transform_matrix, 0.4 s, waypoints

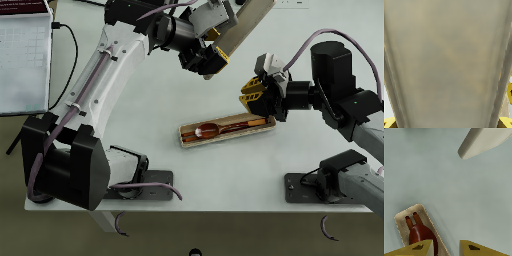R 164 -23 151, 19 89 -42, 96 -25 -10, 15. L 235 38 218, 17 -75 -63, -95 -29 8, 56. Camera -186 87 851, 36 0 -93, 2 -100 1
right matrix: 0.196 0.962 0.190 0.164 0.382 -0.253 0.889 -0.023 0.903 -0.102 -0.417 0.151; gripper: 0.015
left matrix: 0.247 -0.953 0.174 0.235 -0.589 -0.290 -0.754 0.038 0.769 0.084 -0.633 0.218; gripper: 0.056

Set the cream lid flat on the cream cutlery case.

right matrix: 0.280 0.930 0.238 0.180 0.086 -0.271 0.959 -0.044 0.956 -0.248 -0.156 0.201; gripper: 0.014
left matrix: 0.183 -0.972 0.146 0.190 -0.353 -0.203 -0.913 0.039 0.917 0.115 -0.381 0.266; gripper: 0.045
